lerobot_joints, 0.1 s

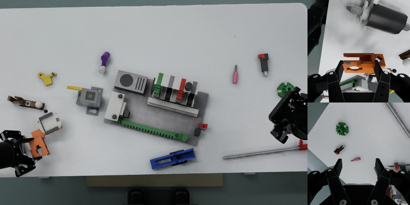R joints 132 -47 -75 104 -89 21 9, 371 -343 203, 36 -1 -93, -75 60 -29, 72. L joints -80 62 54 -73 -71 -20 38, 288 397 74, 20 -44 -87, 90 44 -2, 62. Camera 186 27 1243, 21 0 -98, -1 -100 0
{"right_j1.pos": 132.4, "right_j2.pos": -47.0, "right_j3.pos": -74.6, "right_j4.pos": 104.3, "right_j5.pos": -88.7, "right_j6.pos": 20.7, "right_j7.pos": 9.2, "right_grip.pos": 82, "left_j1.pos": -79.8, "left_j2.pos": 62.4, "left_j3.pos": 53.9, "left_j4.pos": -72.8, "left_j5.pos": -71.3, "left_j6.pos": -20.3, "left_j7.pos": 38.0, "left_grip.pos": 70}

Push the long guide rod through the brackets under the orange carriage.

{"right_j1.pos": 132.4, "right_j2.pos": -47.0, "right_j3.pos": -74.6, "right_j4.pos": 104.3, "right_j5.pos": -88.7, "right_j6.pos": 20.7, "right_j7.pos": 9.2, "right_grip.pos": 82, "left_j1.pos": -81.6, "left_j2.pos": 64.1, "left_j3.pos": 53.9, "left_j4.pos": -73.9, "left_j5.pos": -71.1, "left_j6.pos": -20.3, "left_j7.pos": 38.1, "left_grip.pos": 24}
